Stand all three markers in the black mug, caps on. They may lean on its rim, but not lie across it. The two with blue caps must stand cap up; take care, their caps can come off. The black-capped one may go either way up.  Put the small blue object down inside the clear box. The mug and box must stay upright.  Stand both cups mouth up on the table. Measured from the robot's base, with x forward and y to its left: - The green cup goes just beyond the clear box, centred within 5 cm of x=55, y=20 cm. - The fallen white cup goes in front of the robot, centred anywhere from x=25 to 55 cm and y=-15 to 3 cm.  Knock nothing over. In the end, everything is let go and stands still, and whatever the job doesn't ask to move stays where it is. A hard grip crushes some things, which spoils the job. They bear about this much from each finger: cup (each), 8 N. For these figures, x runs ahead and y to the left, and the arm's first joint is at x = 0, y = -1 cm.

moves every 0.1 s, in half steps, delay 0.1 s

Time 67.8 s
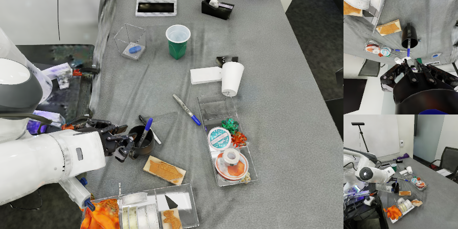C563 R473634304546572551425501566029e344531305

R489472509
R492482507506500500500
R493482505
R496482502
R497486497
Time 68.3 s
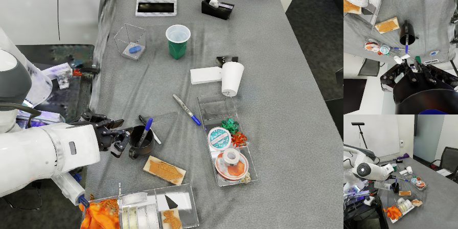C563 R471630306545572553425499566029e342530308

R498492496
hold
hold
hold
hold
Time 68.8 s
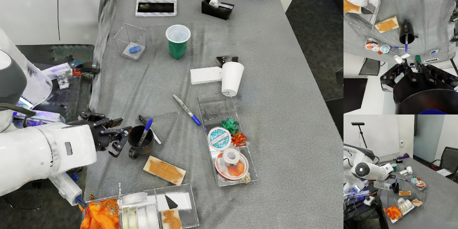C563 R471629305546571553425498566029e341529309

R521514515490486497500
R543526532483472496500
R545528531483474496500
R557538533480470498500
R563546528474468495500
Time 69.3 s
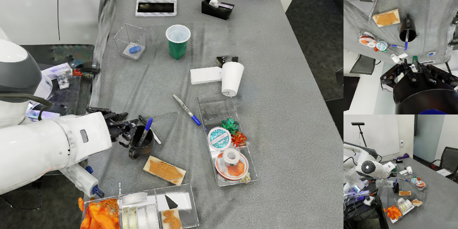C563 R475630311541572555418503557029e346529307

R553542517477474496500
R559544521476472495500
R562548524474468494500
R552542516478474494500
R559544521475472493500
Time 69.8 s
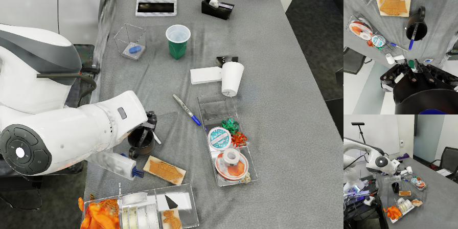C563 R485635319532578554408511538029e360528302

R564548524473468492500
R553544517478474494500
R558546526476470495500
R563550528474468494500
R553544519478474494500
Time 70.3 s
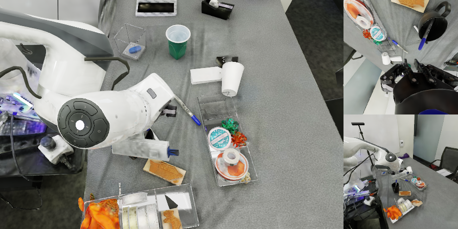C563 R494640325525583550403518517029e374529300

R558548526476472495500
R562552529474468494500
R550548523478474494500
R553554528478470494500
R554562527475466493500
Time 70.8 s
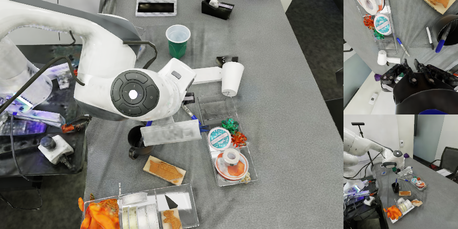C563 R504646333518588543403522495029e389530301

R554578527471460492500
R555588534470458491500
R546594533473458492500
R535594527477462492500
R525588520482468494500
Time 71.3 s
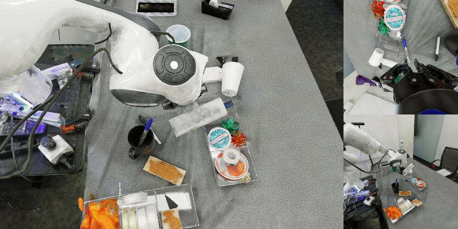C563 R513655338512594530409523466029e404532304

R517584515487474495500
R510580513491480495500
R504574516494484496500
R502568516497486497500
R501564519497488497500
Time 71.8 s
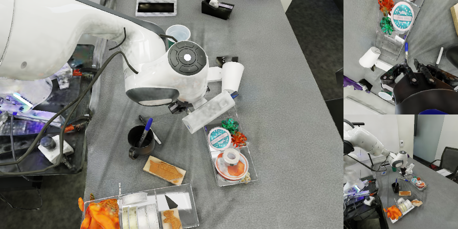C563 R516662338510597523416521450029e412535306

R501562519497490497500
R499562520498490496500
R498564520499490498500
R496560521499494498500
R495554519
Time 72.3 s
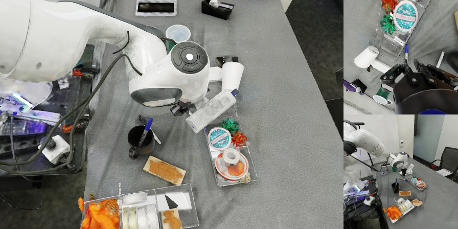C563 R517666338510598519420520443029e415536307

R493548520
R493546520
R492544518
R493544520
R493540520
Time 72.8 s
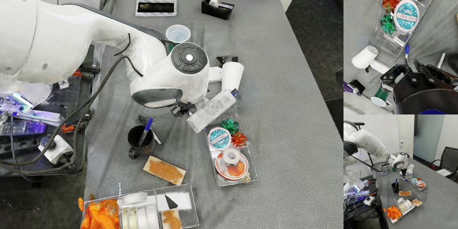C563 R517668339511598519421520442029e416537307

R494528518
R496514510
hold
R498494496
R500492496
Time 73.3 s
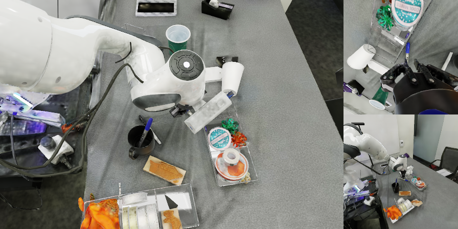C563 R516673342511597521421521443029e418541306

R498492496
R498492494
R498494496
R498494496
R497496497
R496496500
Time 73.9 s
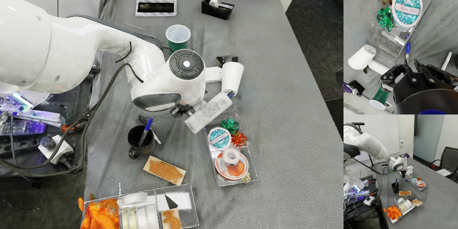C563 R517673341511597520421521443029e418540306

R496498502
R494500502
R494500502
R494500502
R494500502
R494500502
R496500502
hold
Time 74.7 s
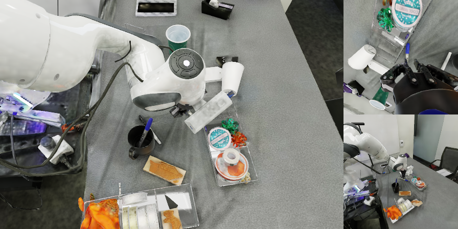C563 R517672341511597520421521443029e418540306

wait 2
R502522504501500502500
R504548509500498504500
R507564512
R511578517
R519576516
R527568513
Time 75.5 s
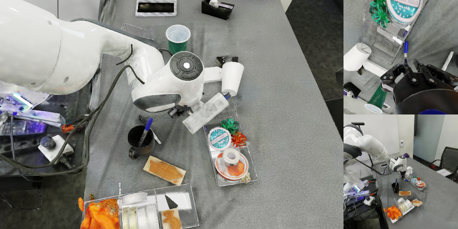C563 R514678342507598519421517442029e420542306

R530558509
R529552508
R528544506
R526536505
R525530503500502496471
